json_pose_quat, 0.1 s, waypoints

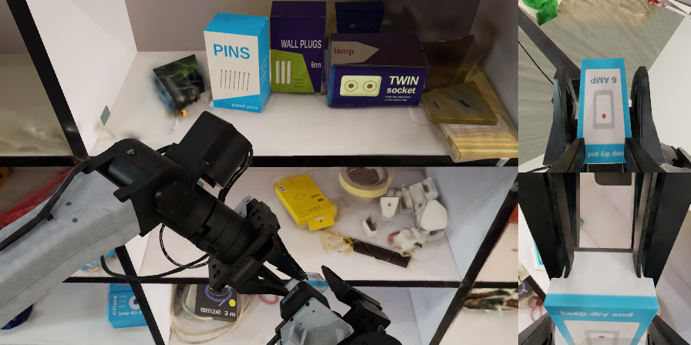R 213 -34 211, 88 42 -21, 45 -64 63, 58. L 203 -3 253, -12 -73 -68, 43 -65 62, 24. Camera -80 1 728, 70 7 -71, 7 -100 -3
{"right": {"position": [0.213, -0.034, 0.211], "rotation": [0.080, 0.654, 0.419, 0.625], "gripper": 0.058}, "left": {"position": [0.203, -0.003, 0.253], "rotation": [0.377, 0.898, 0.179, -0.144], "gripper": 0.024}}

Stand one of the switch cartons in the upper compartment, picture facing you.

{"right": {"position": [0.214, -0.034, 0.211], "rotation": [0.076, 0.653, 0.418, 0.628], "gripper": 0.018}, "left": {"rotation": [0.376, 0.898, 0.180, -0.141], "gripper": 0.000}}
